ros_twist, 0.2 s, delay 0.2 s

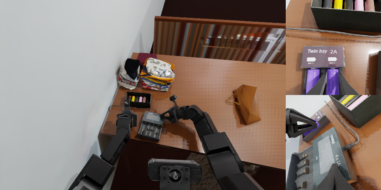R 530 -27 44, 11 88 -46, 76 -38 -53, 0. L 521 158 30, 65 0 -76, 1 -100 1, 17. Camera 0 48 871, 63 4 -77, 5 -100 -1

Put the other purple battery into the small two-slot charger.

right_twist: {linear: {x: 0.000, y: 0.002, z: 0.000}, angular: {x: 0.02, y: 0.00, z: -0.01}}
right_gripper: {position: 0.000}
left_twist: {linear: {x: 0.003, y: 0.005, z: -0.003}, angular: {x: 0.01, y: 0.01, z: -0.01}}
left_gripper: {position: 0.032}
